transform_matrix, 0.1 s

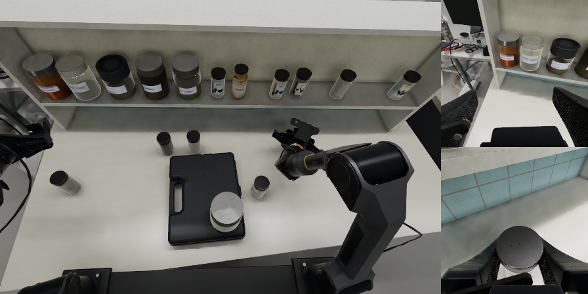R 432 -337 66, 76 -46 -46, -52 -86 1, 42. L 297 374 309, 88 22 -42, 24 -97 0, 99. Camera 14 -21 694, 51 -5 -86, -5 -100 3
right matrix: 0.399 -0.518 0.757 0.432 -0.235 -0.856 -0.461 -0.337 0.886 0.006 -0.463 0.066; gripper: 0.042
left matrix: 0.404 0.244 0.882 0.297 0.106 -0.970 0.220 0.374 0.909 0.004 -0.417 0.309; gripper: 0.099

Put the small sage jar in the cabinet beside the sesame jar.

right matrix: 0.408 -0.511 0.757 0.432 -0.240 -0.860 -0.451 -0.335 0.881 0.002 -0.473 0.079; gripper: 0.000
left matrix: 0.404 0.245 0.881 0.297 0.105 -0.970 0.221 0.374 0.909 0.003 -0.417 0.309
